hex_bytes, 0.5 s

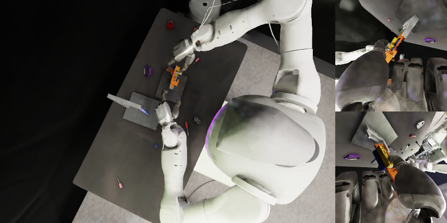R 49 933 315, -18 87 -46, 94 2 -33, 30, tips -53 -68 200, -51 -106 200, -29 -70 100, -9 -76 95, 8 -85 85. L 22 936 165, 32 59 74, -88 -12 47, 58, tips -53 63 197, -51 132 197, -23 78 97, -4 79 90, 17 85 83. Camera 1089, 0 100 9, 100 0 0

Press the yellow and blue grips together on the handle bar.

81F7FF8568077E37FCFFF800800800800800800800800800800800800800800800800800800800800800639800800800800800800800800800800800800800800800
